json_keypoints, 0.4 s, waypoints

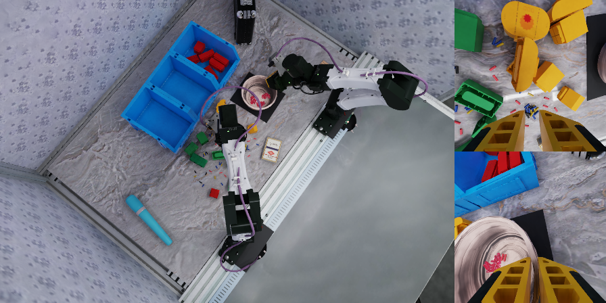R 274 -238 65, 67 18 -72, -6 -95 -30, 6. L 250 38 96, 13 -21 -97, -9 -98 20, 14. Camera 87 285 1290, 11 -16 -98, -79 -61 1
{"right": {"points": [192.9, -260.3, 151.0, 274.6, -225.9, 69.1, 272.9, -250.9, 61.2]}, "left": {"points": [233.8, 63.2, 211.9, 248.5, 21.0, 99.3, 251.4, 54.1, 92.4]}}

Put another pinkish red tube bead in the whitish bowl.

{"right": {"points": [192.8, -260.4, 150.9, 274.4, -228.2, 68.3, 273.0, -248.8, 61.7]}, "left": {"points": [233.1, 176.2, 168.4, 250.6, 151.2, 51.0, 240.9, 184.4, 47.6]}}
